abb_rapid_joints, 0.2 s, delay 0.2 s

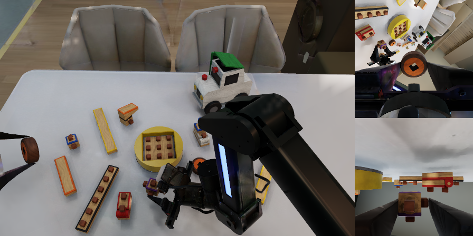R joints 31 157 46 84 -28 -18, 310 50 54, 40 82 -41, -90 44 -1, 42. L joints 33 108 56 -45 66 146, 322 292 261, 48 -77 -42, 74 10 66, 51. Camera 5 27 702, 64 -7 -76, -11 -99 0
T_ROB_R: MoveAbsJ [31.2,156.5,46.4,83.6,-28.1,-17.8], vmax, fine, tool0;
T_ROB_R: g_MoveTo 42.4;
T_ROB_L: MoveAbsJ [33.5,107.7,56.1,-45.4,65.6,146.1], vmax, fine, tool0;
T_ROB_L: g_MoveTo 51.2;

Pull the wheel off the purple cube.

T_ROB_R: MoveAbsJ [32.1,160.5,49.6,84.4,-25.0,-15.9], vmax, fine, tool0;
T_ROB_R: g_MoveTo 0.0;
T_ROB_L: MoveAbsJ [35.2,109.8,60.9,-52.0,64.3,149.4], vmax, fine, tool0;
T_ROB_L: g_MoveTo 10.9;
